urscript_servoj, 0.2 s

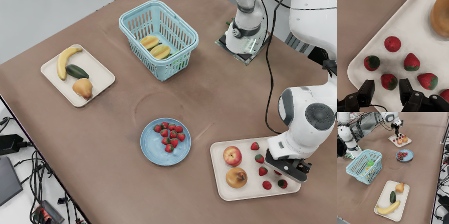R joints 46 28 6 -116 3 150 37, 376 508 49, 1 14 -99, 21 -97 -14, 40. Camera 839 410 966, -31 -34 -89, -74 67 0
servoj([0.7985, 0.4891, 0.1112, -2.0313, 0.0591, 2.6214, 0.6466])
rq_move(92)

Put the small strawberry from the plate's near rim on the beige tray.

servoj([0.7928, 0.3828, 0.0871, -2.0703, 0.0558, 2.5232, 0.6906])
rq_move(112)
